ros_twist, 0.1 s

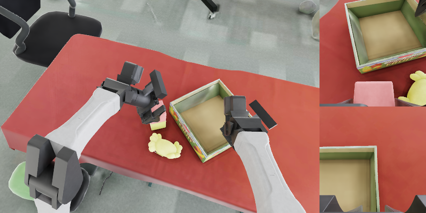R 489 -177 75, 44 -39 -81, -71 -70 -5, 40. L 506 124 98, 36 -61 -71, -86 -50 -1, 74. Camera 151 2 770, 49 14 -86, 28 -96 0

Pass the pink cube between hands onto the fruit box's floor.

right_twist: {linear: {x: -0.002, y: -0.001, z: 0.015}, angular: {x: 0.02, y: -0.06, z: -0.01}}
right_gripper: {position: 0.040}
left_twist: {linear: {x: -0.003, y: 0.002, z: 0.033}, angular: {x: 0.00, y: -0.11, z: 0.02}}
left_gripper: {position: 0.074}
